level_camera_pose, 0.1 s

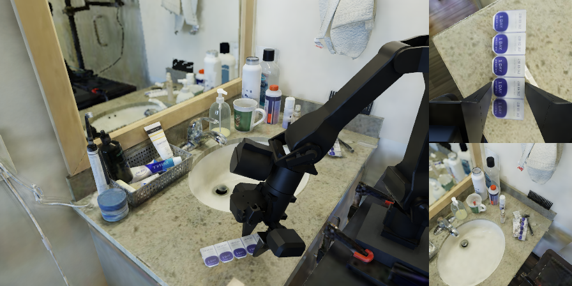R 72 477 405, -34 93 -14, -35 1 94, 41. Camera 524, -1 51 86, 100 1 0
R518619351466593486465501594041

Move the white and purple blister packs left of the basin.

R520620343468593481449500586030
